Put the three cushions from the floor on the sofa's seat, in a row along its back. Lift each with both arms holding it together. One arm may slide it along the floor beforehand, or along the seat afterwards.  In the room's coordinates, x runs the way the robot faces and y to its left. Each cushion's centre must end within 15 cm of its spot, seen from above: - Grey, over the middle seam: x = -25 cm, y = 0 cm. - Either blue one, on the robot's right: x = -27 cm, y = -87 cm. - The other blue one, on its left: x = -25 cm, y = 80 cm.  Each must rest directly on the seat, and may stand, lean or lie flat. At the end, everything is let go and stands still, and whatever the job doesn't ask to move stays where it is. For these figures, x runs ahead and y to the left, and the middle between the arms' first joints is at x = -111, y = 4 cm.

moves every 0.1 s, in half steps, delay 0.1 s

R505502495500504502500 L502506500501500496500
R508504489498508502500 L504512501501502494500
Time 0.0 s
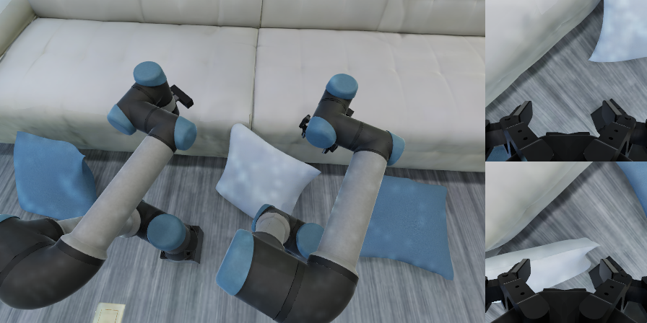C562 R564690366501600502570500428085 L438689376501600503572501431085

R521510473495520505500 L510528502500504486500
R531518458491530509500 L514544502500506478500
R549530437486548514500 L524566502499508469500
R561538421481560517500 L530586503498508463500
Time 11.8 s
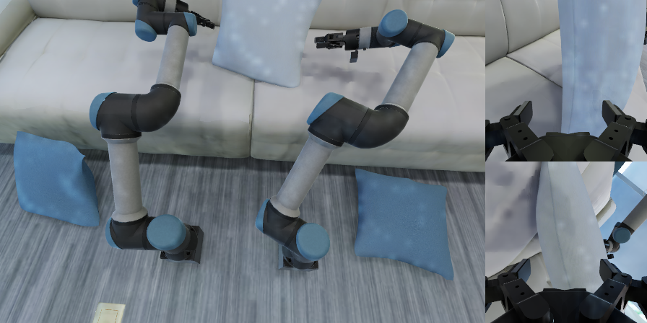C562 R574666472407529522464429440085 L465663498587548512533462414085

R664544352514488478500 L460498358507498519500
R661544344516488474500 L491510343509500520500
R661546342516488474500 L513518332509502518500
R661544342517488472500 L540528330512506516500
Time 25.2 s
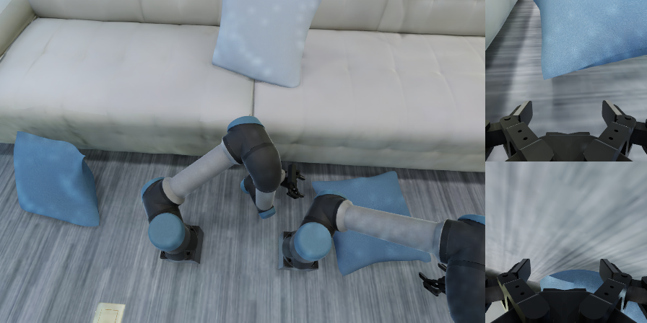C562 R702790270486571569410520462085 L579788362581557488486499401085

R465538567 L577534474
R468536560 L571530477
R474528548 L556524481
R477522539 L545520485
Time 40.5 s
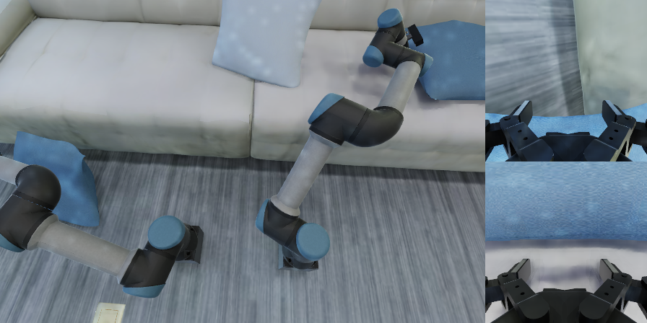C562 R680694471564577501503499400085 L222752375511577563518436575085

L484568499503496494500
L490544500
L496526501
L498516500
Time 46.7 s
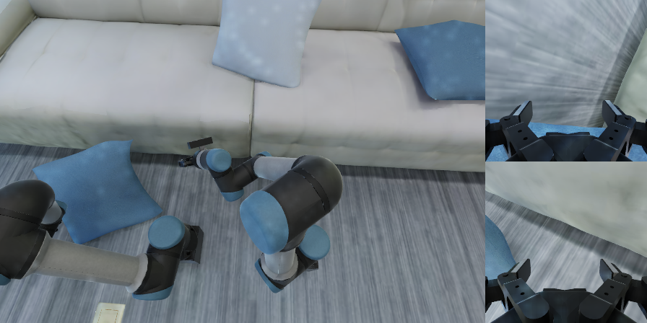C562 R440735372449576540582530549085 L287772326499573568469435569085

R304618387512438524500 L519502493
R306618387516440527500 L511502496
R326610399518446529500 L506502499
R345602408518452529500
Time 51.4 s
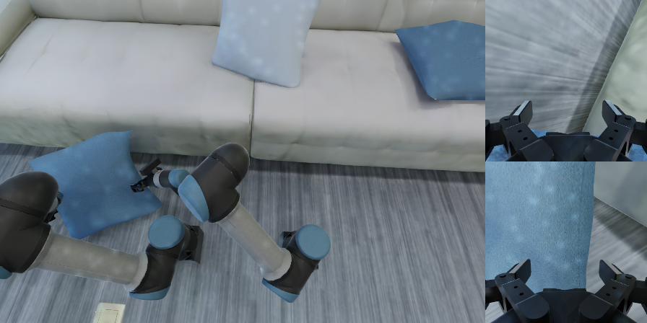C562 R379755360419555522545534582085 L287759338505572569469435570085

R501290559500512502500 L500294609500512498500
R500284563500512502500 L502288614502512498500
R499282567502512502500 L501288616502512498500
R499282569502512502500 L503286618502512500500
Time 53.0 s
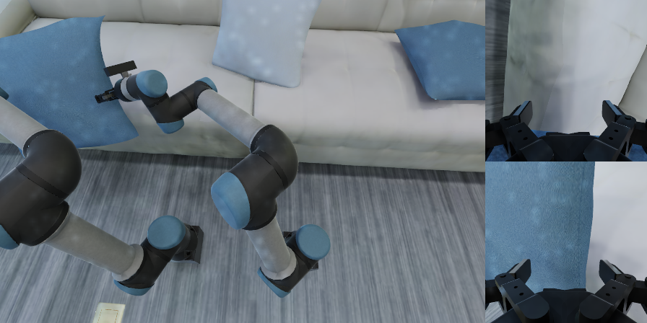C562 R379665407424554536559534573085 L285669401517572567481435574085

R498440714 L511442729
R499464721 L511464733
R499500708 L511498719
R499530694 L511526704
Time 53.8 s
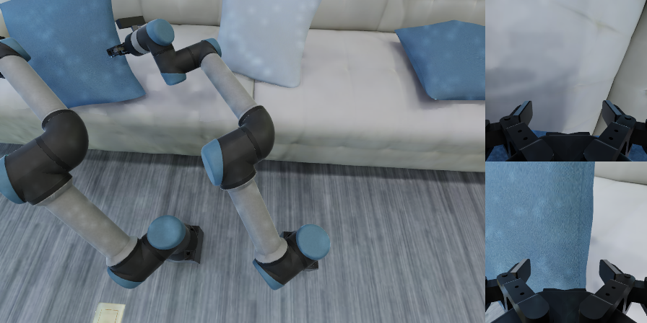C562 R379662453424554536559534573085 L285667447517572567481436574085

R495542517 L508538528
R495526507 L509524518
R496516501 L508514511
R496510499 L509506508
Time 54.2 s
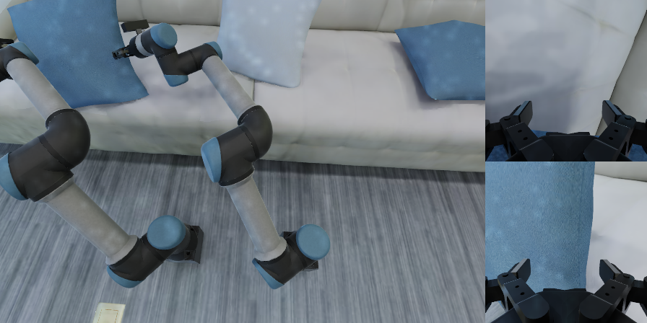C562 R379667457424554536559534573085 L285672451517572567481435574085

R494506497 L509504508
R495506495 L509502506
R495504495 L509502506
R495504495 L509500506
R495504495 L509500506
R495504495 L509500506
R495504495 L509498506
R505500495 L499496504
R515498494 L492494501
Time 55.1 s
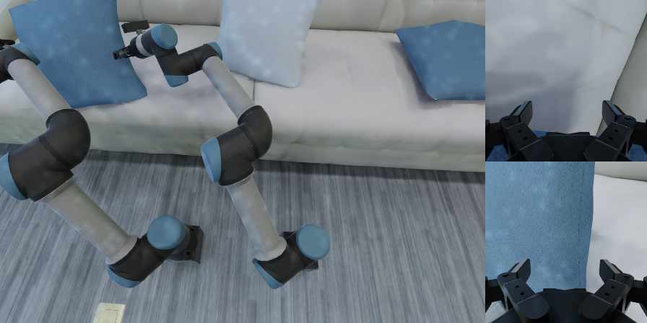C562 R379668457424554536559534573085 L285673452517572567481435574085

R542486489 L472486487502502500500
R569472485 L454480474503502505500
R604448470496500499500 L440466444506502513500
R633426457 L430456418507502519500
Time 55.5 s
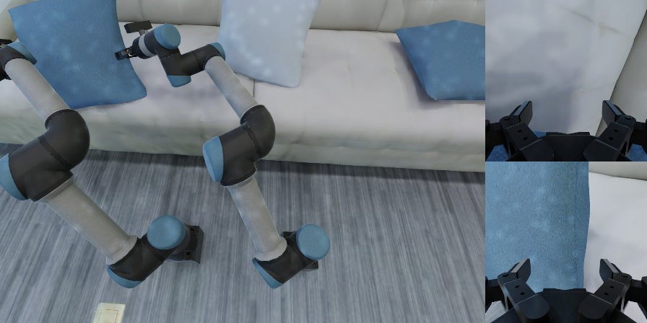C562 R383667456424554535559534574085 L282672451517572567482435574085

R651414433494502501500 L442442383509504534500
R660408413494502501500 L458430357511506544500
R635432404 L506426349511516557500
R607460402496500499500 L551428348509524566500
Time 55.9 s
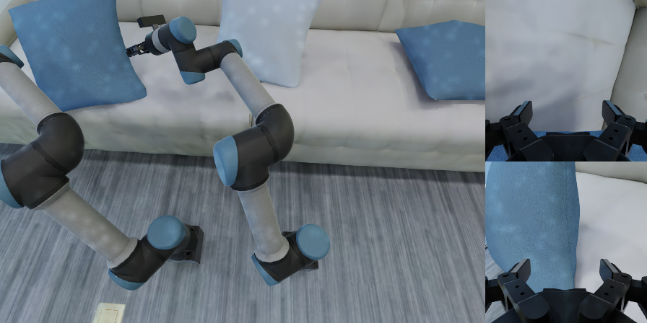C562 R399658449424555535559536572085 L275666439510571570492431572085

R569482410 L597440362509532572500
R542498416 L630454375506536576500
R525500421 L651474393504540578500
R516498424502498500500 L665488405502540577500
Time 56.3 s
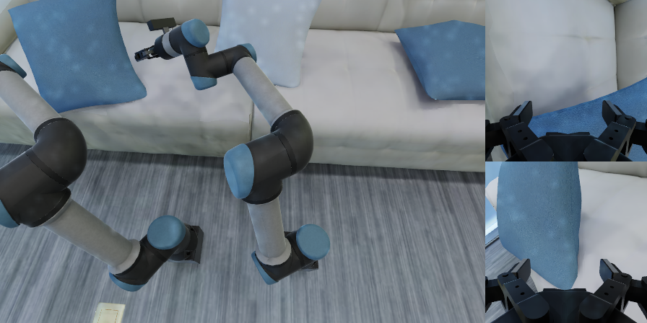C562 R409655439424556534559537572085 L284659423498570572520430569085

R510498425 L673508423500542577500
R508500424 L677522435500544577500
R506502426 L679538448498544577500
R504502426504500501500 L681550458498544577500
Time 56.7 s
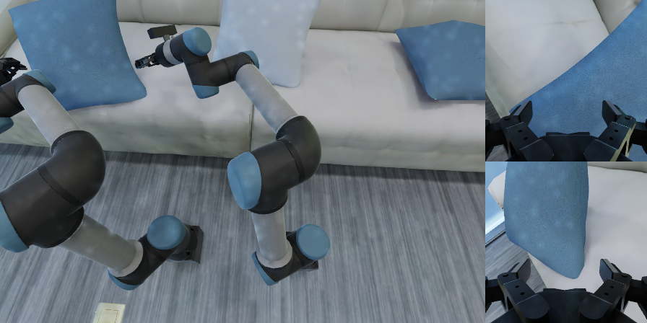C562 R410656430424556533559536573085 L304659413488567573553442562085

R504502426 L677564472498544577500
R504502426 L675574482498544577500
R506502426 L664588498498542577500
R506502428 L656598511500542575500
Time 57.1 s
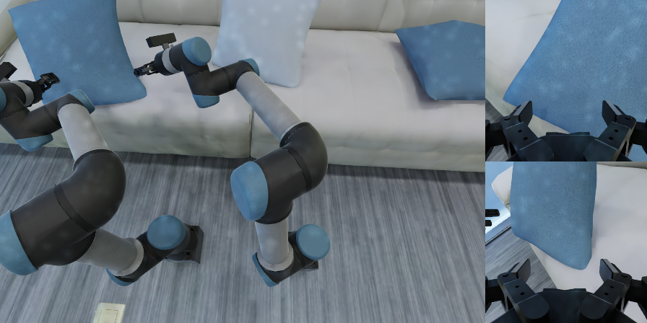C562 R411657421424556534559535573085 L325666410481563575578464550085

R506502436504500503500 L632598521501536567500
R505502444 L613594528502532561500
R505500458 L583574526502522547500
R505500468 L561556522502516535500
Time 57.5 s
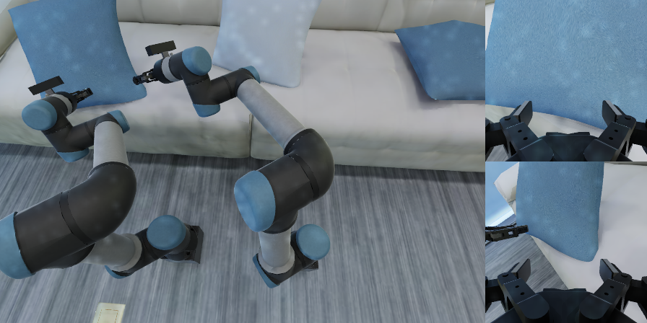C562 R411657414424555535558535573085 L342678413476557578592489536085

R504498478 L538536514502510523500
R502496486 L521522507502506512500
R502496490 L512514502501502506500
R501496494 L506508499
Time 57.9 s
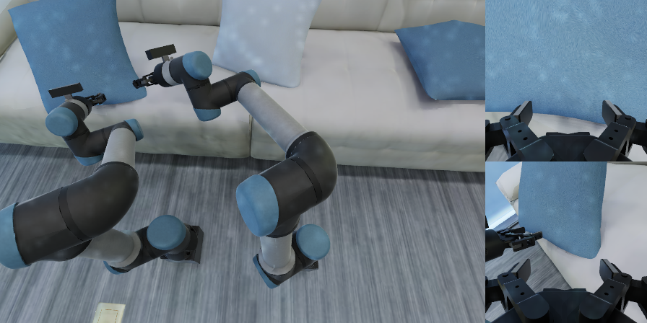C562 R412658411424554535558535573085 L347683415474554580595499531085

R501496496 L502506498
L502504498
hold
hold
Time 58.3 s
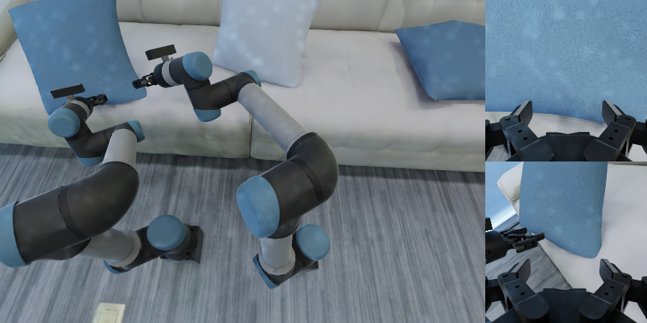C562 R412657411424554535558535574085 L348684415474553580595500531085

hold
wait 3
L496504510
L493510519
L489520533
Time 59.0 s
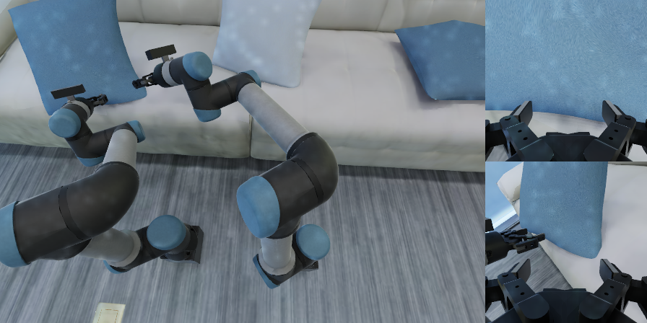C562 R412657411424554535558535574085 L348684415473553580595500532085

L484526546
L482526550
L479522551
L475514555
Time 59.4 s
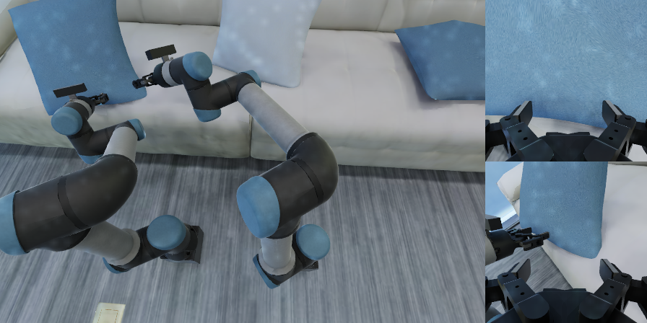C562 R412657411424554535558535574085 L346687420474553580595500531085

L468508560500504500500
L460504573500506500500
L452500585500510500500
L446502597500510500500
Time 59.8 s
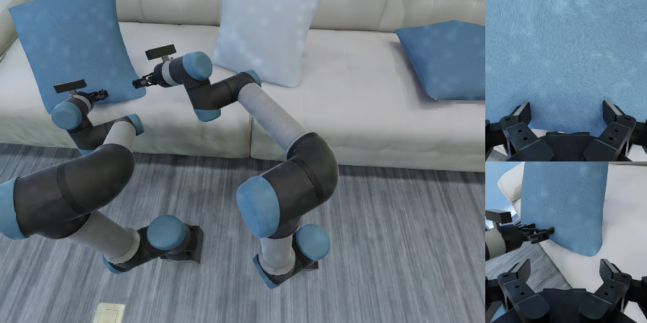C562 R412657411424554535558535574085 L343688427474553581595500531085

L440502606500512500500
L439504612500512500500
L439504614500512500500
L441506616500512500500
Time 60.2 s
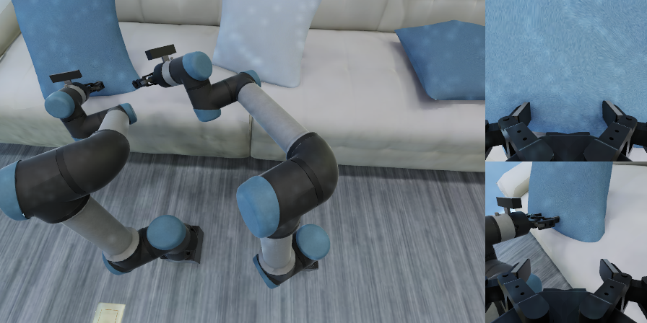C562 R412657411424554535558535574085 L337688439478553582597500526085

L440506618498512500500
L442506618498512500500
L444508619498514500500
L446508619498514500500
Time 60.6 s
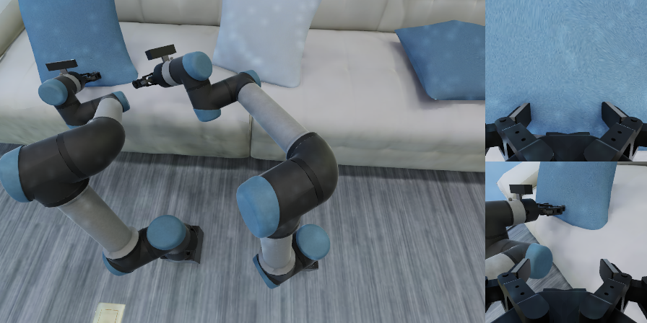C562 R412657411424554535558535574085 L330688452482553583598500521085

L446508621498514500500
L448508619498512500500
L450508620500512500500
L459508601500510500500
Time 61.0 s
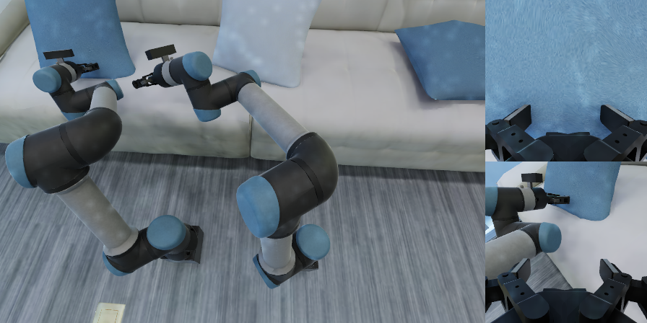C562 R412657411424554535558535574085 L324688467487553584599500516085

L466506584500508500500
L477506557500506500500
L486506534
L491506519
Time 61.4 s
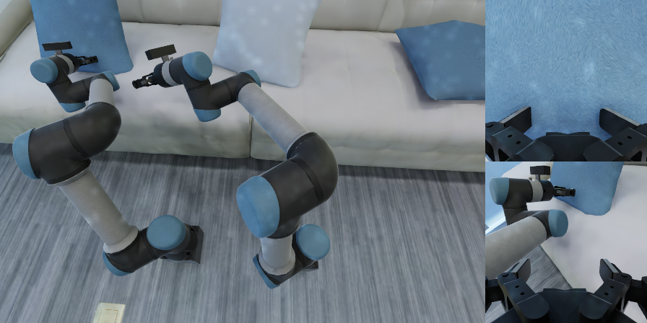C562 R412657411424554535558535574085 L320688477489553584599500513085

L494506509
L497506506
L497506504
L498506502
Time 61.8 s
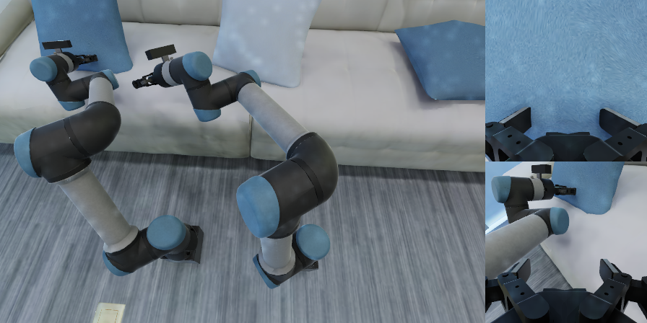C562 R412657411424554535558535574085 L319688479490553584599500512085

L498506502
L499502494
L499498484
L501486456
L503472430
L507454396
L509438368
L510434362
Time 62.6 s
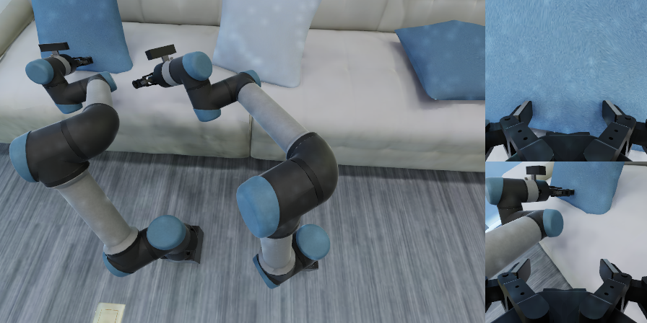C562 R412657411424554535558535574085 L319686472490553584599500512085

L510434364
L508446388
L506456412
L505470442
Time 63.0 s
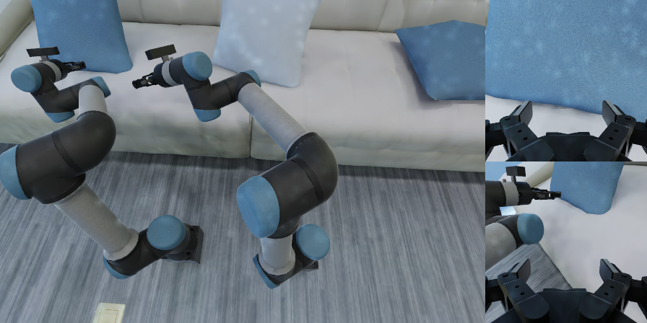C562 R412657411424554535558535574085 L320679456490553584599500512085

L504480464
L501488480
L502492490
L501494494
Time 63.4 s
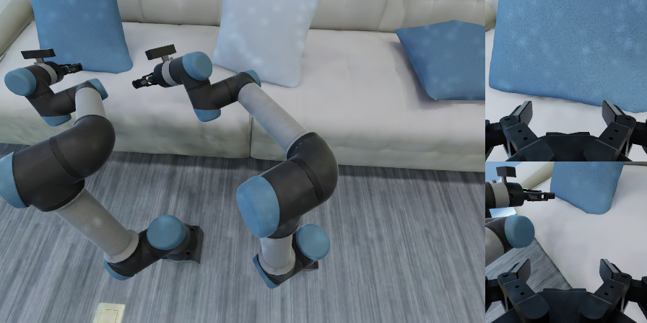C562 R412657411424554535558535574085 L321676451490553584599500512085

hold
hold
hold
L499502504
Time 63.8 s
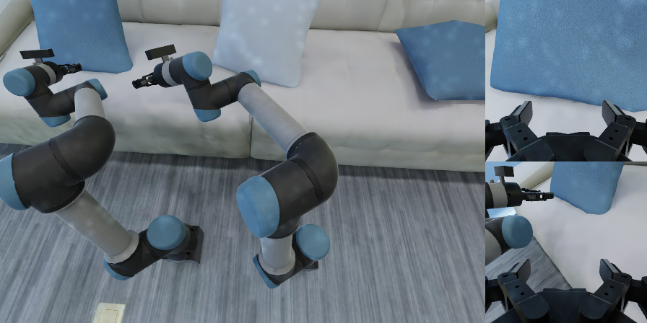C562 R412657411424554535558535574085 L321675450490553584599500512085

L499502504
L499502504
hold
hold
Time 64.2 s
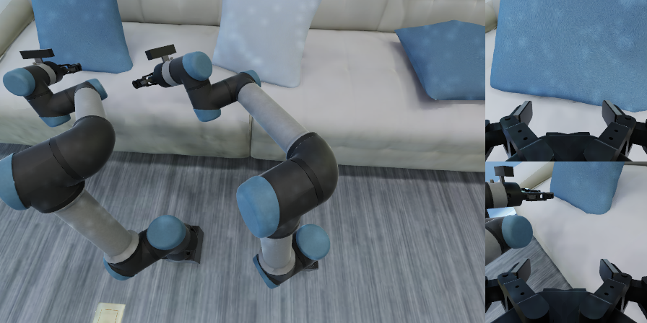C562 R412657411424554535558535574085 L321675450490553584599500512085

hold
hold
hold
hold
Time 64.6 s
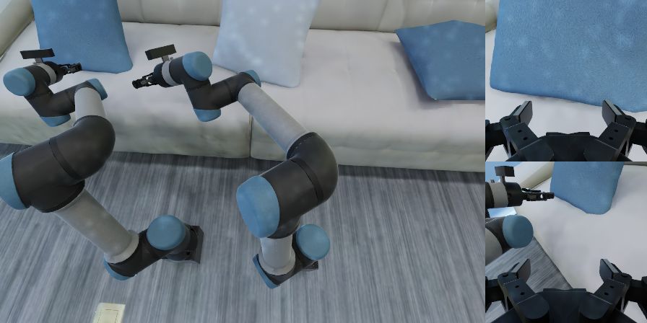C562 R412657411424554535558535574085 L321675450490553584599500512085

hold
hold
hold
hold
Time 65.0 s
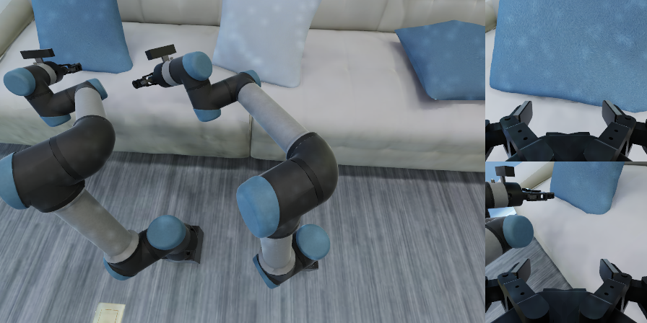C562 R412657411424554535558535574085 L321675451490553584599500512085

done
